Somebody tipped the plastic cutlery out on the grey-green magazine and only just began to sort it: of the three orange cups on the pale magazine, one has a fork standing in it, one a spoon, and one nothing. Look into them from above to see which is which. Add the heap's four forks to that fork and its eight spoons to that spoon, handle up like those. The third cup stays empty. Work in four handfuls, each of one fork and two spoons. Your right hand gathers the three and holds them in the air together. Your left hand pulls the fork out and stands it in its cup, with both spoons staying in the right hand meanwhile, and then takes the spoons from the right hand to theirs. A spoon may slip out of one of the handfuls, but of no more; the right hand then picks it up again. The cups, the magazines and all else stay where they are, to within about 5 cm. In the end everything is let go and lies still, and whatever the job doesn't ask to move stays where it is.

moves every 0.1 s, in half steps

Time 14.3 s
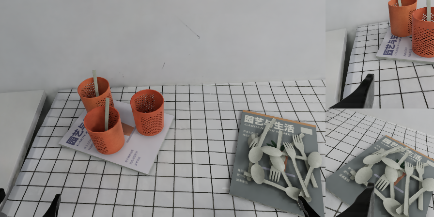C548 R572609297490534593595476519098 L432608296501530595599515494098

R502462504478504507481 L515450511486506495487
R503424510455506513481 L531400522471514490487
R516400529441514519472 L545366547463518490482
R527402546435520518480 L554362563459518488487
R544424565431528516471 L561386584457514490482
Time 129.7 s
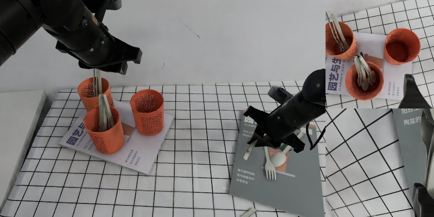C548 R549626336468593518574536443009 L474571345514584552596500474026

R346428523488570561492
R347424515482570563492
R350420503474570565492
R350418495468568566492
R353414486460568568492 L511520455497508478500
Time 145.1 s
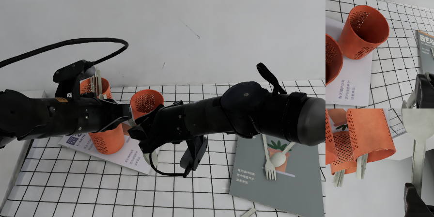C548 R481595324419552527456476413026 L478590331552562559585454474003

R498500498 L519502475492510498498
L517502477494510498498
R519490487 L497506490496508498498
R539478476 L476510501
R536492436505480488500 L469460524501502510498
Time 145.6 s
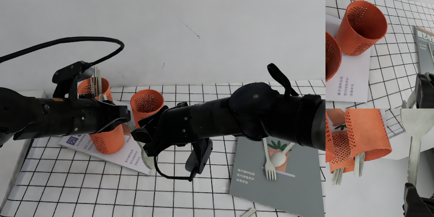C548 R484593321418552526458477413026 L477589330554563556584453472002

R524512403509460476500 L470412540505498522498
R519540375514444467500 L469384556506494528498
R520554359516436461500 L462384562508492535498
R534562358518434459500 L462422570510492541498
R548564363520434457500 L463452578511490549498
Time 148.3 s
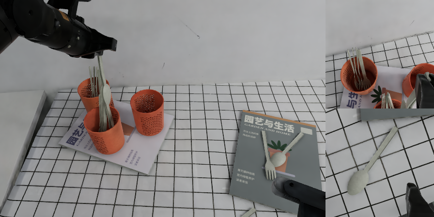C548 R545617278509593534592506460023 L462572360518571569597500475002

R485544545477546515500 L501550490
R476556561469560522500 L501576484
R462560564466564530500 L499582480
R456558568466566532505 L499582480
R454556571468566534505 L501580480
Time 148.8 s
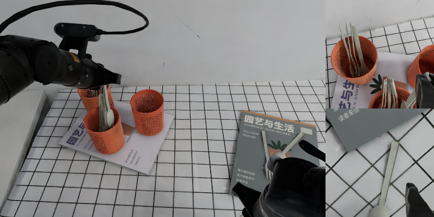C548 R544630290510599507565500424025 L461591356518572567597499475002

R463546552481544525500 L503568484506500498498
R472538530493522518500 L503556488506500498498
R479528517501506512500 L502538492506500498498
R483522513504502508500 L502526494
R488516507504502506500 L504510496
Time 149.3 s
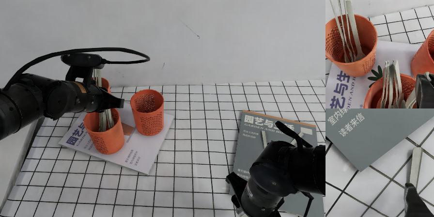C548 R541637294503600500554498416026 L461602354518571568597499475002

R490510505502502506500 L504500498
R492506506502502506500 L504496500
R492502504 L502494500
R492502504 L502496500
R492500504 L502496500
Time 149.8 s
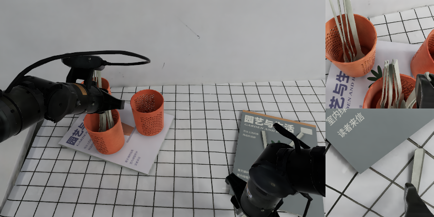C548 R541639294503600500554498416026 L461603353518571568597499475002

R492500504 L502496500
R494500504 L502496500
R496500502
hold
hold
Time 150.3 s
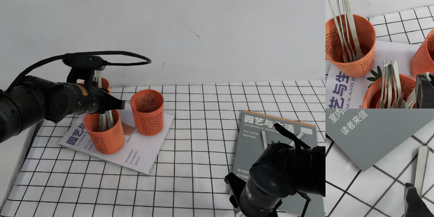C548 R540639295501600501553500415026 L462603353518571568597499475002

hold
R500504502 L500498500500500500525
R498510504502500498500 L500498500500500500525
R498514504 L498466496500500500516
R500514502 L498434492
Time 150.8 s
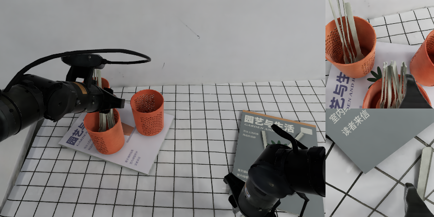C548 R540640295501600501553500415026 L462600354518570569597500475026

R500516502 L505414488
R500520500 L511412485494502502500
R502518500 L531416476480502505500
R502516500 L548418469467504508500
R500510502 L555422455461502510500
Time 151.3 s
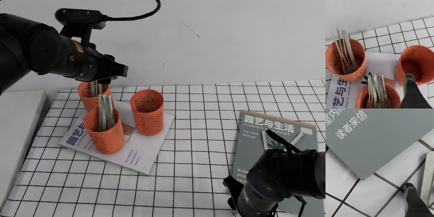C548 R540643295501600501553500415026 L468578351519574564596499473026

R500508502 L549434443457500512500
R500506500 L529468456467498510500
R500506500 L508496472479496509500
R500506502500498500474 L499516490488498507500
R500506502500498500474 L496518498492498506500
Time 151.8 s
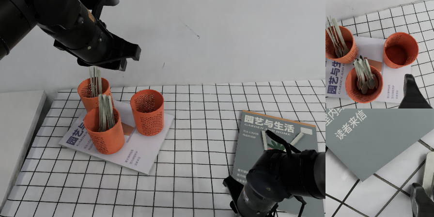C548 R540643295501600501553500415011 L474570345516583554596499473026

R500500500500500500488 L500500500500500500500
R500500500500500500493 L500500500
R500502500500500500493
R500500500500500500493
R504464506
R509428513502498498493
R541418552510494493493
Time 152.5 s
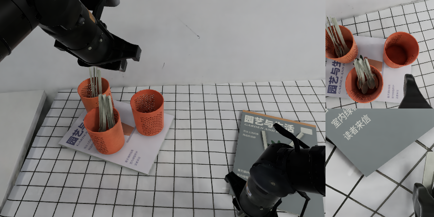C548 R541638297501600502553501415009 L474570345515583554596499473026

R573426586517488489493
R604438604521484481493
R620442603521482477493
R631438592518484473493
R638436582516486471493
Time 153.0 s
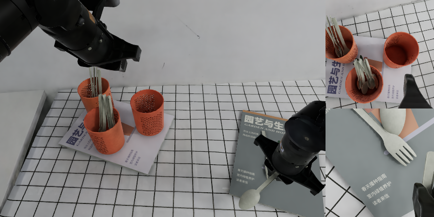C548 R563627315512598514560504420009 L474570345516583554596499473026

R644432566514488469493
R649430555512490467493
R602448534507492476493
R553466517505494484493
R518480509502496492493
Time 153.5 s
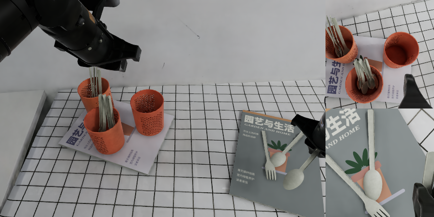C548 R583619323525595519564499423009 L474570345516583554596499473026

R506484506
R504484506
R504484506
R502488504
R502492502
